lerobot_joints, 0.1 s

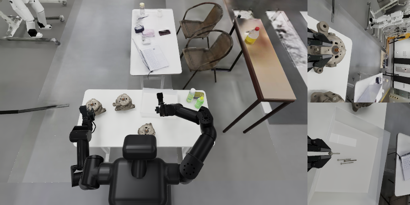R joints -87 -37 110 -92 -128 22 -44, 545 -129 157, 47 9 -88, 17 -99 -1, 8. L joints 4 23 17 -117 34 53 13, 516 424 204, 86 17 -47, 19 -98 -1, 19. Camera -107 -46 1430, 49 -3 -87, -1 -100 3
{"right_j1.pos": -87.5, "right_j2.pos": -37.4, "right_j3.pos": 110.4, "right_j4.pos": -91.8, "right_j5.pos": -127.7, "right_j6.pos": 21.5, "right_j7.pos": -44.2, "right_grip.pos": 8, "left_j1.pos": 3.5, "left_j2.pos": 23.0, "left_j3.pos": 16.8, "left_j4.pos": -116.9, "left_j5.pos": 33.5, "left_j6.pos": 52.8, "left_j7.pos": 13.2, "left_grip.pos": 18}

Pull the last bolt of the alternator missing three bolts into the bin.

{"right_j1.pos": -83.5, "right_j2.pos": -35.2, "right_j3.pos": 112.4, "right_j4.pos": -80.4, "right_j5.pos": -119.4, "right_j6.pos": 19.8, "right_j7.pos": -33.2, "right_grip.pos": 0, "left_j1.pos": 3.5, "left_j2.pos": 23.0, "left_j3.pos": 16.8, "left_j4.pos": -116.9, "left_j5.pos": 33.5, "left_j6.pos": 52.8, "left_j7.pos": 13.2, "left_grip.pos": 18}
